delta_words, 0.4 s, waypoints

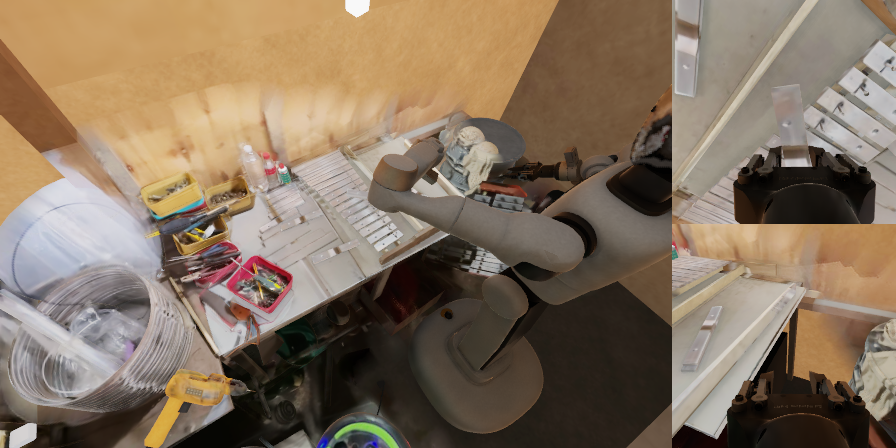R 714 929 924, -62 57 54, 65 -1 76, 45. L 187 952 811, -35 92 18, -35 6 -93, 35. Camera 1079, -1 81 58, 100 1 0

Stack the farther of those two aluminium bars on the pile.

R right 0 open 1 L right 160 down 4 away 51 cw 23 close 35
